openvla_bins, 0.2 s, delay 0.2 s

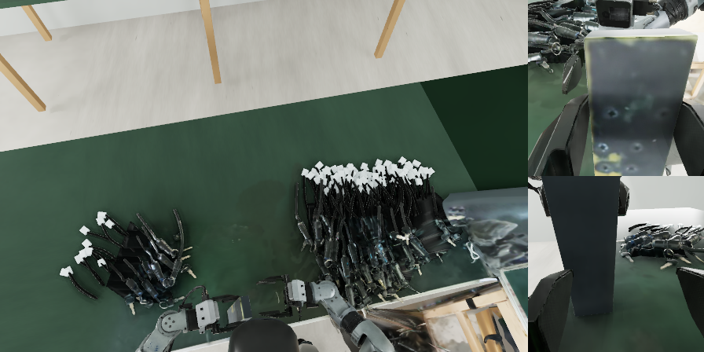R -6 320 912, -99 5 -10, -9 -88 47, 69. L -56 334 861, 96 -8 27, 20 87 -46, 50. Camera 1054, 1 -45 -89

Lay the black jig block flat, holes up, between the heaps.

134 124 128 128 132 131 218 132 127 129 126 123 132 23
